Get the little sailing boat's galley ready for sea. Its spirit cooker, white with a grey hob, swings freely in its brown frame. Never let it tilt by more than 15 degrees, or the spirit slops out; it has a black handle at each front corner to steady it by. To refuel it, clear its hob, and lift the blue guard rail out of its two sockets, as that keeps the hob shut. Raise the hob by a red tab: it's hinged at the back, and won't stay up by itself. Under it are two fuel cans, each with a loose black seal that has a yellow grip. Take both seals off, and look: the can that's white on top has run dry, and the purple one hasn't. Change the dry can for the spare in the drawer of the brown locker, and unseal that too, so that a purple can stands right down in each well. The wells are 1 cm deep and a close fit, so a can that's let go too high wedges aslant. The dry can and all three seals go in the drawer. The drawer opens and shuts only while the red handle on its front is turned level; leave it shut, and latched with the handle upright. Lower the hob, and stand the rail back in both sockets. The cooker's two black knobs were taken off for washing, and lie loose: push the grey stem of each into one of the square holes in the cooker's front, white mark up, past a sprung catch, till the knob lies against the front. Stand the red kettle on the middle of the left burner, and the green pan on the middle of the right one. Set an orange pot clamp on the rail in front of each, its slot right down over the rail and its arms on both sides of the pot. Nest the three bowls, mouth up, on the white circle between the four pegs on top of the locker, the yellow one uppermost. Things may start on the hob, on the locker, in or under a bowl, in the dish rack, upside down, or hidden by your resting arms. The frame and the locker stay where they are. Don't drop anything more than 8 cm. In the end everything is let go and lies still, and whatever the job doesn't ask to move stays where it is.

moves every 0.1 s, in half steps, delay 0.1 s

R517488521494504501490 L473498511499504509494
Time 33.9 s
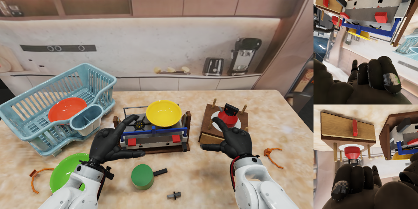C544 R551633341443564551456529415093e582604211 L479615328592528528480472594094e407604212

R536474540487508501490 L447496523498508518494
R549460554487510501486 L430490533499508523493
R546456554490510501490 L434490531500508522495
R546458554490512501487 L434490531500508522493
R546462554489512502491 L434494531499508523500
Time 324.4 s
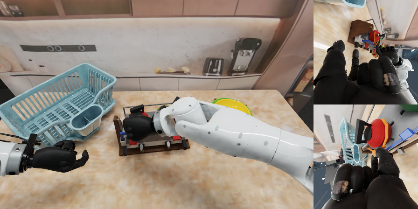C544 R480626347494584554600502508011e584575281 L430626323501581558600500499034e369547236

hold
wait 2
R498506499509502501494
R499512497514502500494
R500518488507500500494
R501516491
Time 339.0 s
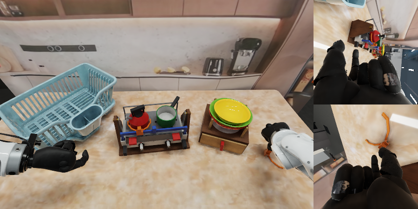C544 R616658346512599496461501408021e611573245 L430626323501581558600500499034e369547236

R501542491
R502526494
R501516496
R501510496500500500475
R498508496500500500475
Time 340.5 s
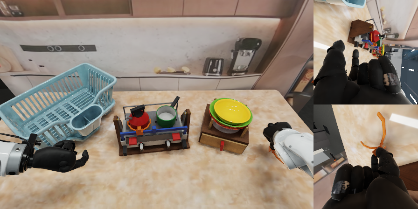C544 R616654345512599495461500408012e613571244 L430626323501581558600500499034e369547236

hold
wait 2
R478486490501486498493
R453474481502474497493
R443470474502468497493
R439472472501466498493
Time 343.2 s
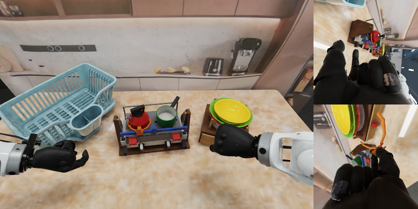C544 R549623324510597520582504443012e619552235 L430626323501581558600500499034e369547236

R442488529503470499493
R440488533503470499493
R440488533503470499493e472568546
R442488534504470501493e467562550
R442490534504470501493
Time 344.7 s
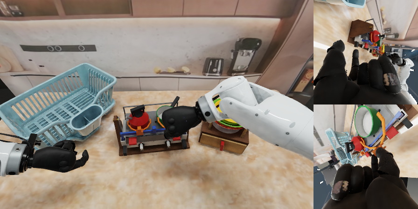C544 R510620341496596527599501513012e598571272 L430626323501581558600500499034e369547236

R495510508
R498512506
R498514506e499490509
R498514506e499488509
R503516507
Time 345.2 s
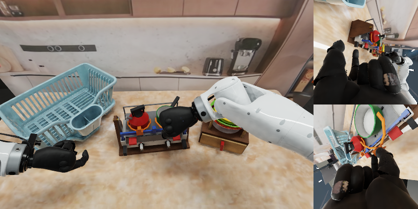C544 R509623342496596527599500514011e596570274 L430626323501581558600500499034e369547236

R501514506
R498508503
hold
hold
hold
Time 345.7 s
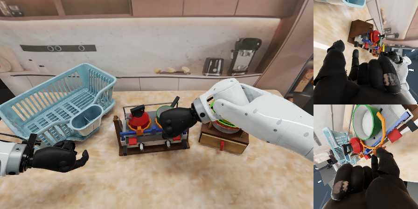C544 R510625343496596527599500514011e595570275 L430626323501581558600500499034e369547236

hold
R499502504
R500502507
R501500513
R499498516
R498498518
R498500513
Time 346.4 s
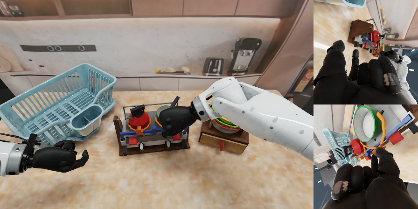C544 R509625346496596527599500514011e594570276 L430626323501581558600500499034e369547236

R500500514
R500500514
R500498512
R499498504e500488507
Re502488504
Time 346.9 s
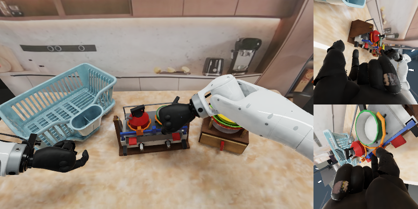C544 R508625348496596527599501514011e592569278 L430626323501581558600500499034e369547236

hold
R505500503
R503500502
hold
hold
hold
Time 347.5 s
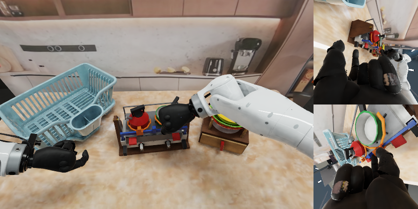C544 R509625348496596527599500514011e592568278 L430626323501581558600500499034e369547236

hold
R502500501499502497494
R501502503498504496494
R500504500
R497504501
R497506501
R497508501
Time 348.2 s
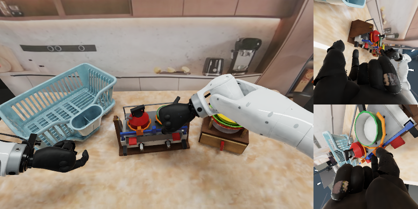C544 R509626349498596527599499512011e592568279 L430626323501581558600500499034e369547236

R498510499
R498512496
R498510496
R498508496
R498506496
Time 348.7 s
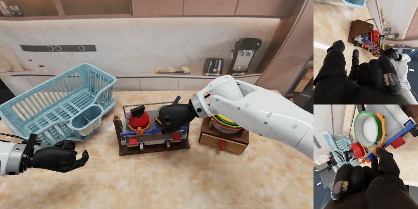C544 R509627349498596527599499512011e592568279 L430626323501581558600500499034e369547236

R498506496
R497506498
R498502499
hold
hold
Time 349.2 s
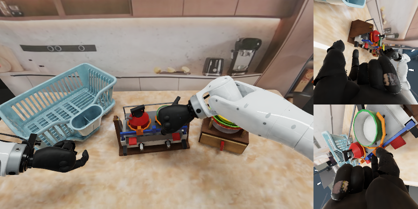C544 R509627349498596527599499512011e592569279 L430626323501581558600500499035e369547236

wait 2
R500504500
R499508502499502502494
R499510502
R499510502
R499506502
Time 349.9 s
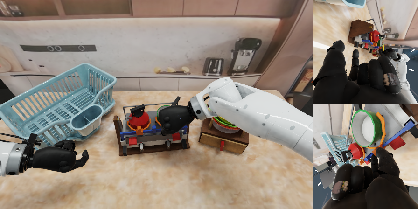C544 R509629349498597526599499511011e591569279 L430626323501581558600500499035e369547236

R498506499
R498504499500498500516
R497502501500498500516
R499500502500500500511
hold
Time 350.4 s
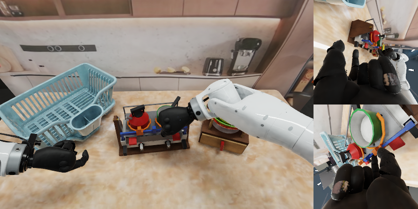C544 R509630349498597526599499512018e591569279 L430626323501581558600500499035e369547236

hold
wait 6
R500470493
R500442488
R518436483502500501510
R535450473502500501510
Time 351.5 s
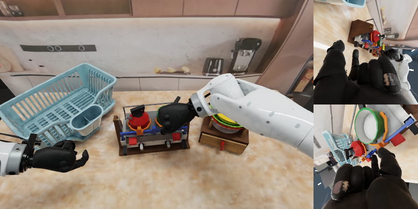C544 R510621346497597525599499512023e595567277 L430626323501581558600500499035e369547236

R548470467501500498520
R545482468500500500516
R540488469500500500507
R522496481e522480481
R517496485500500500515e518480488
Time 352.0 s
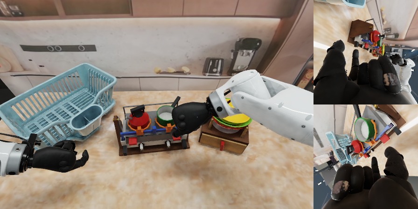C544 R520616340498597526599499511041e603563270 L430626323501581558600500499035e369547236

R523496484500500500515
R524496485500500500507
R516496487
R512498489
R512498489
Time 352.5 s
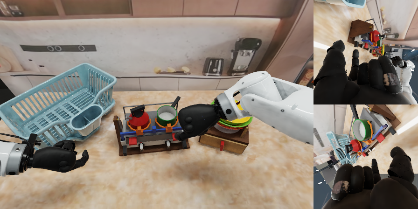C544 R524615337498597526599499512055e607560266 L430626323501581558600500499035e369547236

R514498490
R514498490
R511498491
R506500494
R502502497
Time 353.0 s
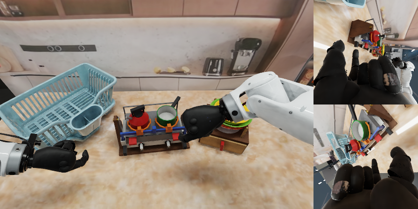C544 R526614335498597526599499512055e608559264 L430626323501581558600500499035e369547236

hold
hold
hold
hold
hold
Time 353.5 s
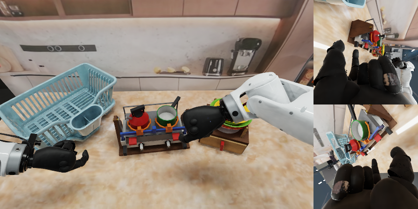C544 R526615335498597526599499512055e609559264 L430626323501581558600500499035e369547236

hold
hold
hold
hold
hold
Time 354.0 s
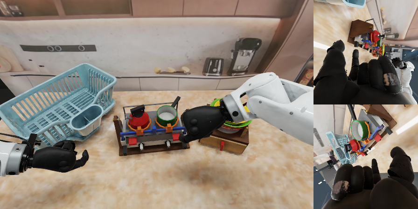C544 R526615335498597526599499512055e609559264 L430626323501581558600500499035e369547236

hold
hold
hold
hold
hold
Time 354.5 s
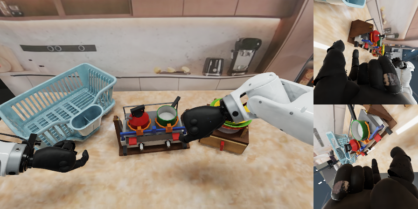C544 R526615335498597526599499512055e609559264 L430626323501581558600500499035e369547236

done
